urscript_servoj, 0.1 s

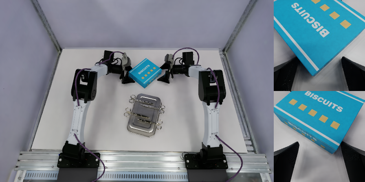R joints 5 140 96 -4 -67 -47, 520 -113 39, 18 94 -29, 98 -18 3, 83. L joints -12 148 109 -12 66 48, 520 57 19, 7 -94 -32, -100 -8 2, 83. Camera -180 18 965, 52 1 -85, 1 -100 -1
servoj([0.0818, 2.4409, 1.6838, -0.0679, -1.1649, -0.8207]) # right
rq_move(3) # right
servoj([-0.2056, 2.5909, 1.9057, -0.2096, 1.1463, 0.8346]) # left
rq_move(2) # left

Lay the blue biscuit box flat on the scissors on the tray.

servoj([0.0698, 2.4351, 1.6517, -0.0571, -1.1495, -0.8016]) # right
rq_move(0) # right
servoj([-0.2065, 2.5751, 1.9063, -0.2191, 1.1523, 0.8396]) # left
rq_move(0) # left
